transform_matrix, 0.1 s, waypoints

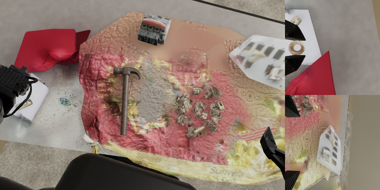R 380 -342 186, 80 20 -57, 25 -97 1, 103. L 224 481 82, 9 39 -91, 99 -13 4, 32. Camera 150 -1 859, 24 10 -97, 37 -93 0
right matrix: 0.551 0.246 0.797 0.380 0.147 -0.969 0.198 -0.342 0.821 0.008 -0.570 0.186; gripper: 0.103
left matrix: 0.104 0.990 0.091 0.224 0.910 -0.131 0.394 0.481 0.403 0.042 -0.914 0.082; gripper: 0.032

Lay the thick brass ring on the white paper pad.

left matrix: 0.114 0.988 0.100 0.225 0.909 -0.145 0.390 0.481 0.400 0.046 -0.915 0.071; gripper: 0.000
